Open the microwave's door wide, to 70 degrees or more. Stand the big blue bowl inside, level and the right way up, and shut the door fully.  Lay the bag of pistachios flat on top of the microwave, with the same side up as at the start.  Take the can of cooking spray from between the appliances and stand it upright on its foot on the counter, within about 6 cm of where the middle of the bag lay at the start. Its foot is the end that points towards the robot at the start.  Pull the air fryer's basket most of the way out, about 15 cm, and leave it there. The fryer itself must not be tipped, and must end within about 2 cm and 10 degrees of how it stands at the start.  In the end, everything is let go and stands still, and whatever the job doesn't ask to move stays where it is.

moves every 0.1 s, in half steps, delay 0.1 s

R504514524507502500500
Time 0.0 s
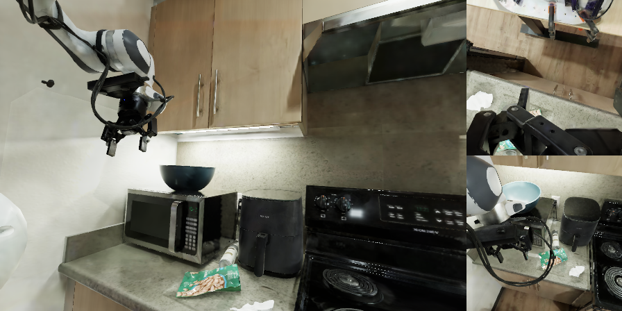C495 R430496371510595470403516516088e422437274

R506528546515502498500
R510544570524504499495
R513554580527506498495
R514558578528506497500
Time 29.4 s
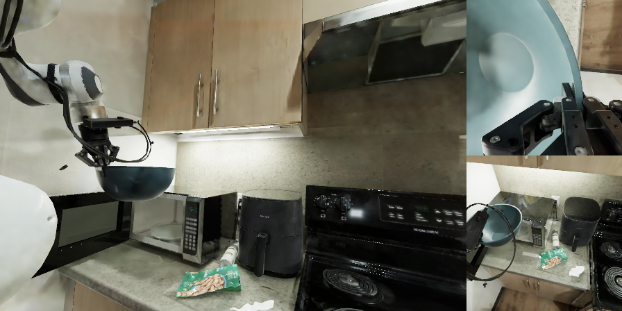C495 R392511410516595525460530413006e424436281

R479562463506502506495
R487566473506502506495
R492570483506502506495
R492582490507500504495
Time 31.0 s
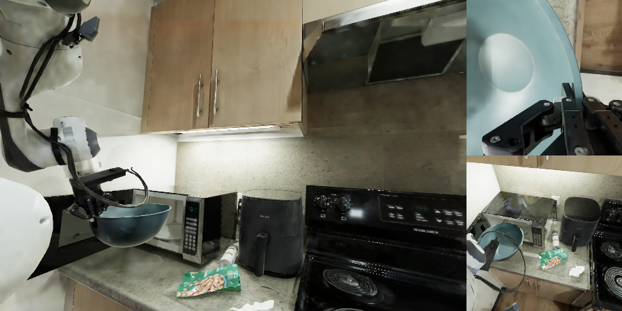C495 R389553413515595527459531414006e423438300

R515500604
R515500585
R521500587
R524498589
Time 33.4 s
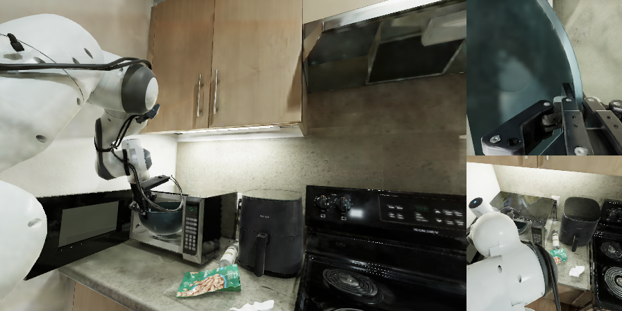C495 R405559466514595527457531415006e431459341

R507514504
R506516506
R506512506
R505506508
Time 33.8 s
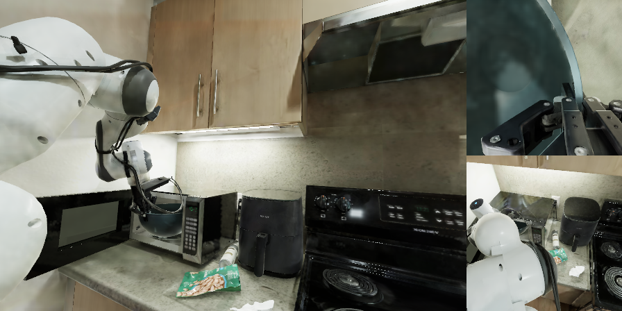C495 R406561466514595527458530415006e431459342

R503502507
R503502507
R503502507
R503502507
R501500506
R501500503
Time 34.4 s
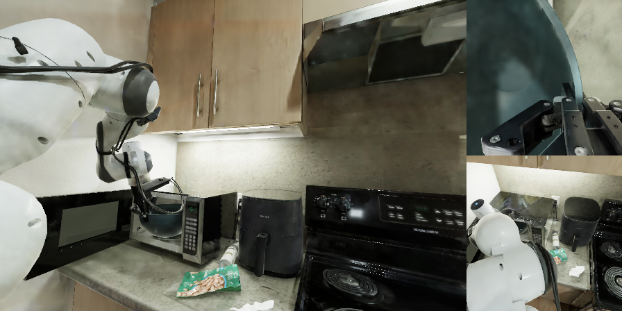C495 R406561466514595527458531415006e432460342

hold
hold
hold
hold
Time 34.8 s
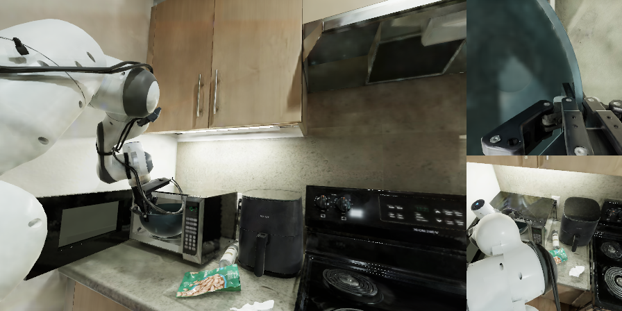C495 R406562467514595528458531415006e432460342

R502498497500500500527
R502498497500500500527
R502500497500500500525
R502500494498500499516
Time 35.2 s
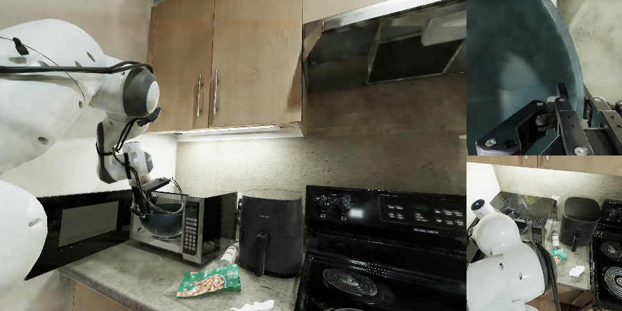C495 R406561468513595529458532415021e432460342

R503500492498500499507
R503502492
R503502492
R503502492
R502500494
R502500494
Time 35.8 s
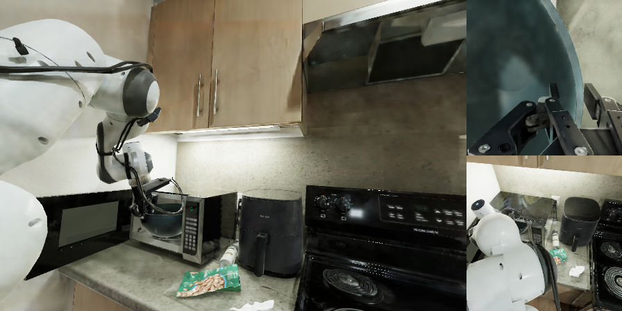C495 R406562467513595529459532415032e432460342

R502498497
hold
R495474492508504498500
R488450485517508499500
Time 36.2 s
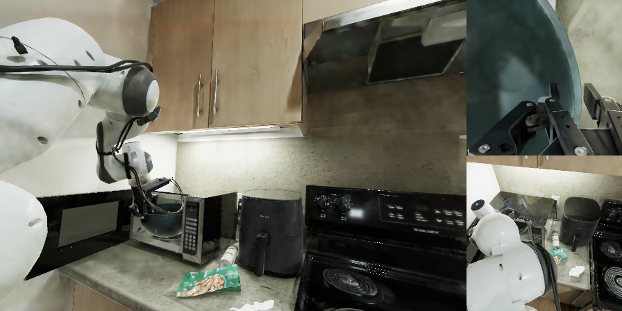C495 R406561467514595529459532415032e431459341

R477418476532516499500
R468396468543520499500
R466426452547524504500
R468466442547526511500
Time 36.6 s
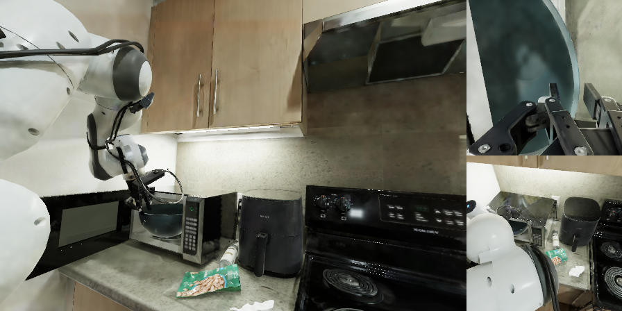C495 R403550466518589542455545423032e429453334

R476514444546526520488
R481542452545526526488
R492562479538522529474
R497570505532520532483
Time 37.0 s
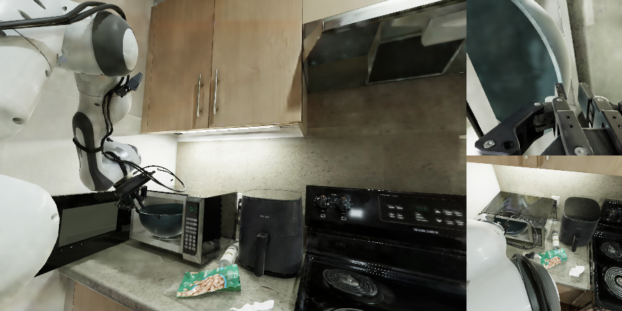C495 R401550459520577561444560442020e426448326

R502554530523514527481
R503542552515510521490
R502526568510504514500
R498516577508502510500
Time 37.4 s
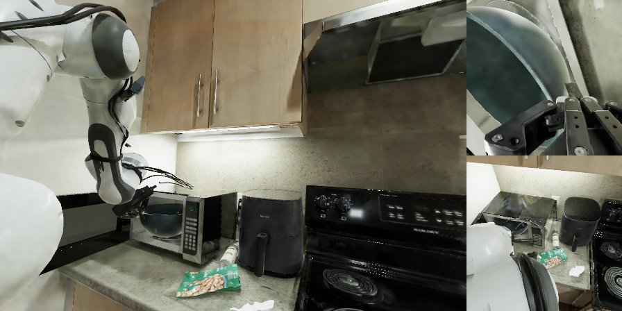C495 R405557459517572568434560454001e426449329

R498512582505500508500
R500514583505498508500
R502514579503498507500
R505516574501498506500
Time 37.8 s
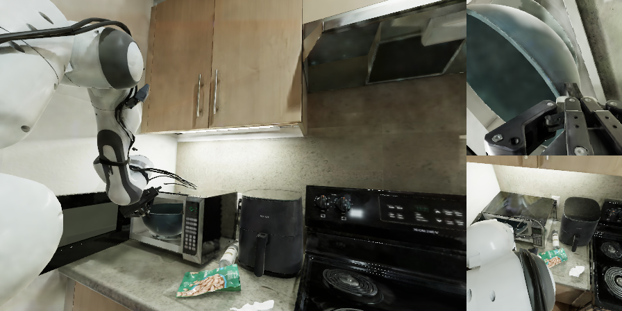C495 R407557467518570569433560456001e427452333

R502516568501496506500
R496516554501496506500
R493516548498496506500
R493516545498498506500
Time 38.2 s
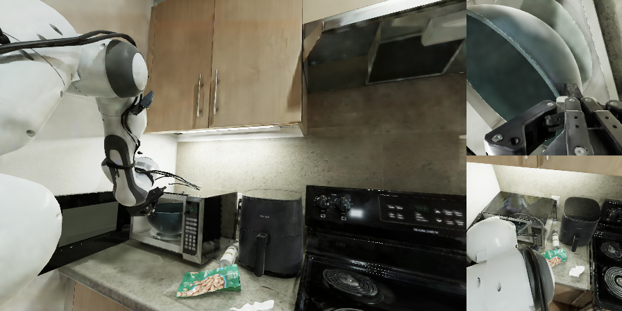C495 R410557472518569570433561457001e427455337

R494514543498498506500
R494514543501498506500
R494516543501496506500
R492516542500496504500
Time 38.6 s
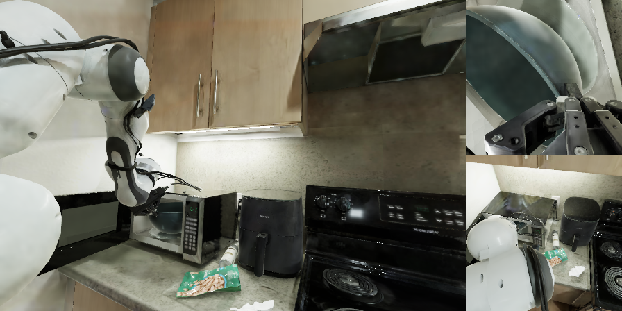C495 R411557475518569570433561457001e428456338

R491516537498496506500
R490516531498498506500
R487516527500498507500
R484516525500498507500
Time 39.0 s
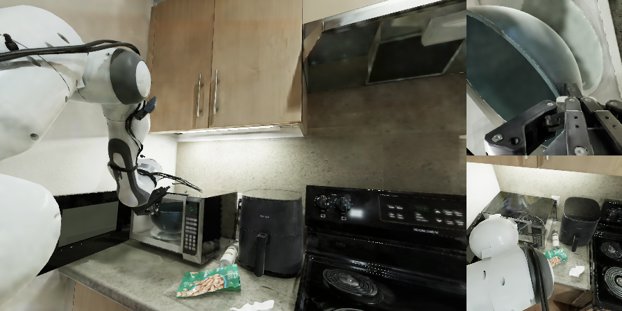C495 R412557477518569570433561457001e428457339

R485514524500498507500
R485514524500498507500
R487514520498498506500
R490512515
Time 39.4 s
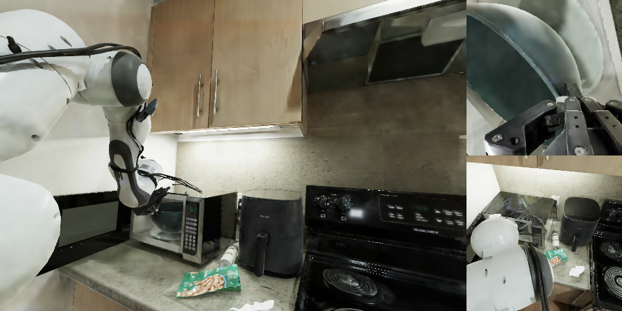C495 R411557478516569570432560457001e428458340

R495506508
R498502503
hold
R499496497
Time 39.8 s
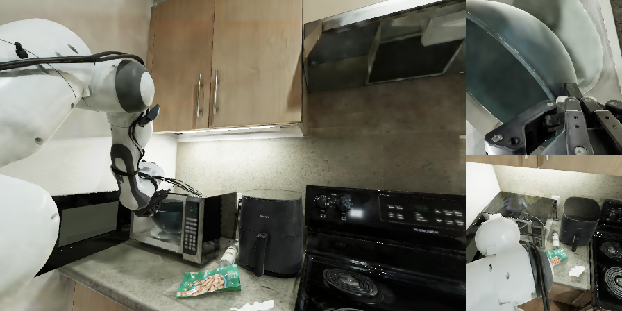C495 R410559480515570570432558456001e429460343

R500496496
R500498496
R503498495
R503498495
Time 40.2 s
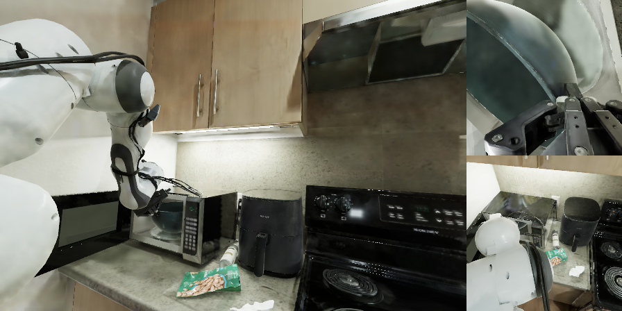C495 R410559481515570570432558456001e429460342

R502498497
R503498495
R503498495
R493488470496500502500
R484476443491500506500
R474466417486500510500
R471458401485500512500
R473456390484498511500
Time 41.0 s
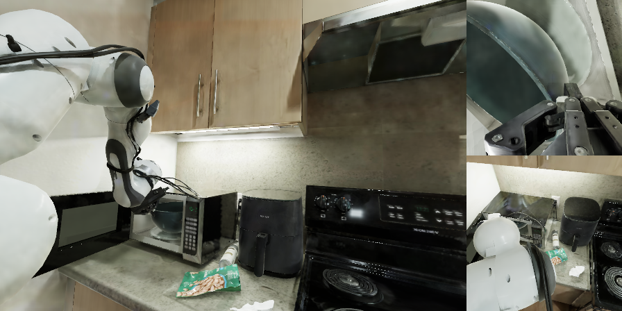C495 R407557477512572568430555454001e429458340

R486470410489500507500
R483470411486498508500
R478470412485498509500
R469464407482498510500
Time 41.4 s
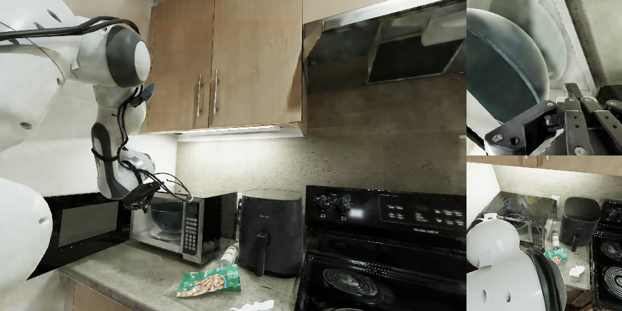C495 R403552466507577563427548450001e431451331

R478468422487498506500
R465456414482496505500
R451444402477494507500
R429428396471492508500
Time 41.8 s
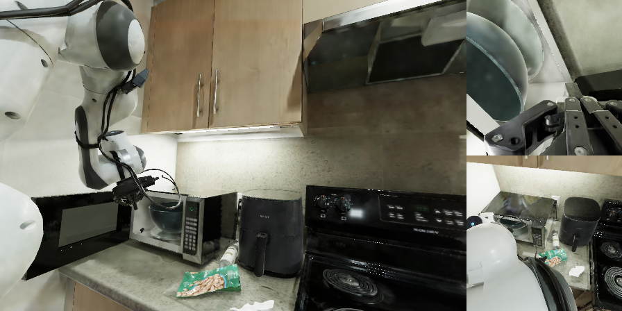C495 R396546457499582558426538445001e431446323

R418418391470488510500
R412412392470486510500
R413412395470486510500
R413414402470486510500
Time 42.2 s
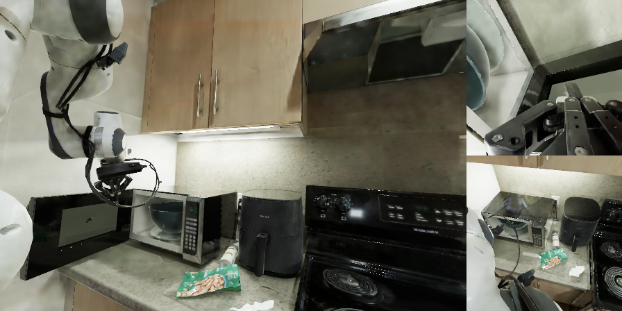C495 R380534441488589543428522434001e427440310

R407414412472486511500
R404430442477488509500
R403448467481492507500
R404464487484494506500
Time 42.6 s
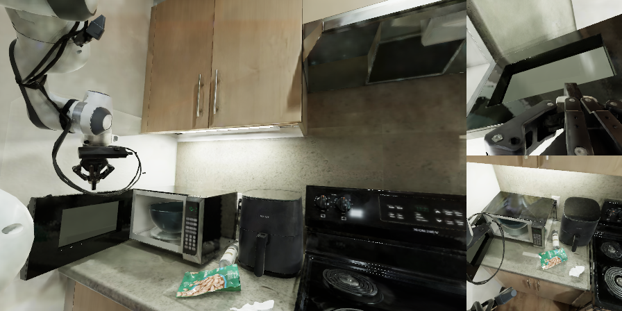C495 R366523429480593531432510427001e423438302

R429480500487498506500
R427492515488500504500
R421498528489502502500
R411500536490502501500
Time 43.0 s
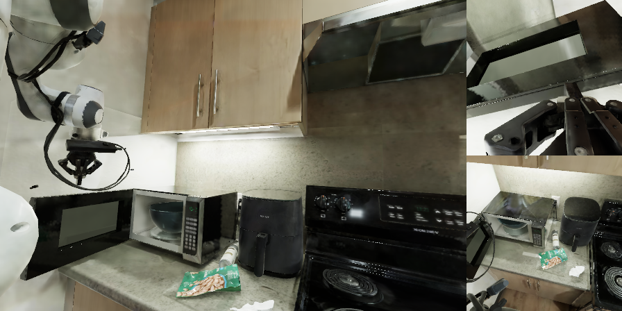C495 R356520427477594526436505424001e422439304

R426500534490504501500
R427508537490504501500
R426516538491504499500
R434516536492504497500
